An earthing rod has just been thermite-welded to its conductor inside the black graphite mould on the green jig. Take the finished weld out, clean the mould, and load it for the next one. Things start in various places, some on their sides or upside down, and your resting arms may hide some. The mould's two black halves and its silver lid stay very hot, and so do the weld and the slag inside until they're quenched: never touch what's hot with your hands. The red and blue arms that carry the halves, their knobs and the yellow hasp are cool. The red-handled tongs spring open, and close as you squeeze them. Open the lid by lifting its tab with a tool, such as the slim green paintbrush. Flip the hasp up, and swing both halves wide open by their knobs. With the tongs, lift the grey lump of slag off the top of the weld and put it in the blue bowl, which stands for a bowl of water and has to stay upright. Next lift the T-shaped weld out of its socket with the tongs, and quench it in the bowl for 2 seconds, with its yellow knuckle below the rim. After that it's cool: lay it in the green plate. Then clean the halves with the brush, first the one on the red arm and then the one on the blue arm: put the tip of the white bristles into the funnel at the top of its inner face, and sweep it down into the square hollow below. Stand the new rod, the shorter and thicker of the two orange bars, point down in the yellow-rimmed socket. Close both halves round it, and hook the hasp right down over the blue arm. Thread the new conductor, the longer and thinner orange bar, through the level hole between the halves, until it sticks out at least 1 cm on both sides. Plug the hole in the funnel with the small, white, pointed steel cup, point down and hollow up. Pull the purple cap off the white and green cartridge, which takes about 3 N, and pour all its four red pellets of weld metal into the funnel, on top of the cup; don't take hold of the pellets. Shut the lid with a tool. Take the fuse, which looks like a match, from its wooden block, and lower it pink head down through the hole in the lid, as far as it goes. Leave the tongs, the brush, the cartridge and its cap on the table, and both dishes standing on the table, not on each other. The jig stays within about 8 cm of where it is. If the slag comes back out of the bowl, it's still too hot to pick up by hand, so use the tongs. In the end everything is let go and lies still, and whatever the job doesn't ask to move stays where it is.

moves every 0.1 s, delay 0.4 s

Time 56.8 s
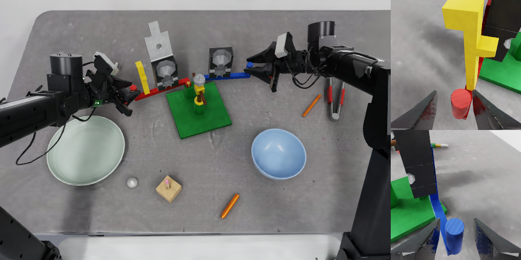C563 R535654382412541525527500596033 L460655364559558556569501427033

R499506499
R499505498
R499505498
R499505498
R499505498
R499505498
R500504499
R500504499
R500502500
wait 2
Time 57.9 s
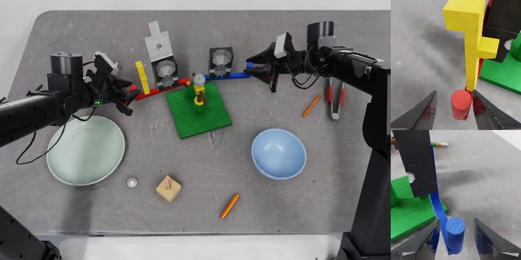C563 R535654382413542525527501596033 L460655364559558556569500427033

R511496497 L493493494
R522491493 L486487487
R531491493496505498525 L482479481500499500500
R533493494493508496525 L481477478500497501500
R521498496494507496514 L489484483
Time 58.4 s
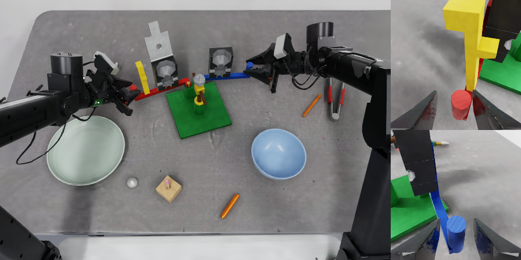C563 R535655382413542524527501596033 L460655364559558556569500427033

R515505497493508496500 L491484483499494501500
R513507499492510495500 L489481478497489501500
R515507501492511495500 L488476479498487502500
R517507501492512495500 L487479477498486501500
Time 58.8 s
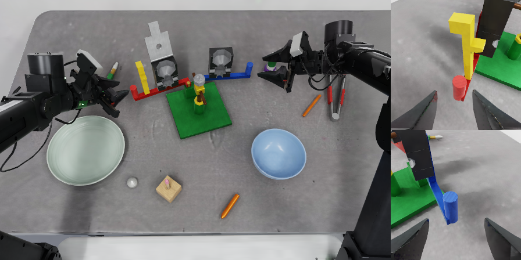C563 R546653380416547528534505594057 L454646358557558558571501429033

R519507500491513495500 L485483473498485501500
R518506501492512495500 L485484475498486500500
R518506500493513495500 L484485474499485500500
R519507499492514495500 L483487471499484500500
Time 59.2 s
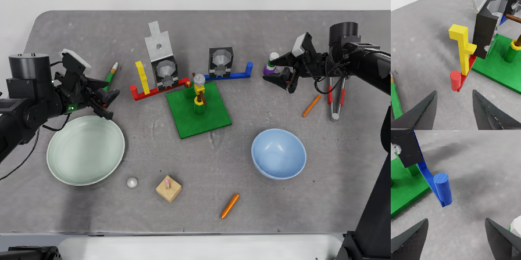C563 R550656379423555532545511589058 L451637351549559564579502438033

R518505500493513496500 L484489474499486500500
R519504500494513496500 L483491474500486499500
R520505499493515495500 L481492470500485498500
R518504499494513496500 L483493474501486498500
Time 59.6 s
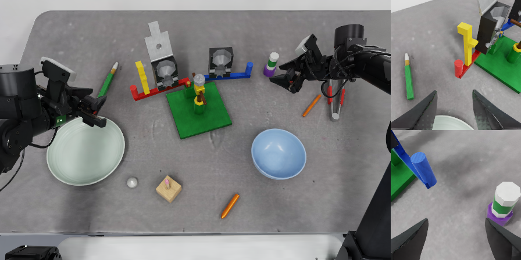C563 R557659379432564537559516579058 L446630341537559572588502453033

R522504499494515495500 L490498486500492499500
R526505497493518495500 L495501495500496500500
R529505496493521494500 L498501499
R530504495493521494500
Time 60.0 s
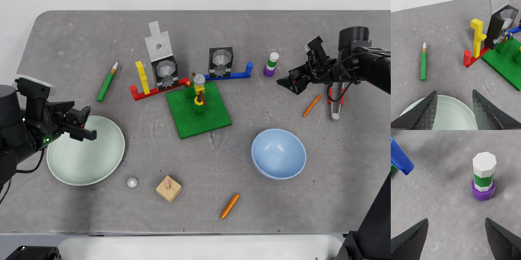C563 R564662378443571541572519567058 L440625330525557578595501469033

R531503495494522494500
R531503493495522494500 L498499500
R531503492496522494500 L498499500
R531501493496522494500
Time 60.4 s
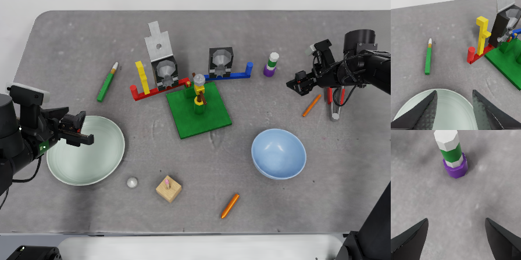C563 R573665376458579544586519548058 L439625328522558579596500473033

R532499492497523494500
R532499490497523494500
R532499489498523494500
R530498489499522494500
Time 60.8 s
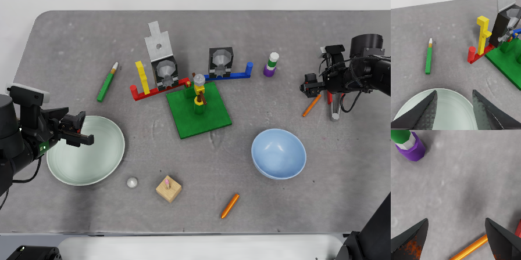C563 R584667373477585547596514522058 L439625328522558579597500474033

R521497494500515496500
R518500498501513496500
R517503499501512497500
R518504499501512496500
